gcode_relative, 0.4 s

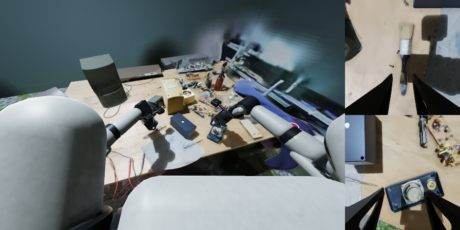R 543 -197 114, 36 29 -89, 62 -79 0, 68. L 540 186 61, 21 -13 -97, -75 -66 -7, 35. Base. Camera 66 58 655, 70 0 -72, 0 -100 0

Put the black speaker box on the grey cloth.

T1 G91 G1 X1.7 Y104.6 Z10.9 A0.8 B-0.7 C1.4 S83.5
T2 G91 G1 X-11.4 Y24.4 Z58.5 A-1.5 B-0.8 C-0.4 S35.7
M100 (base) 0.0 0.0 -0.2
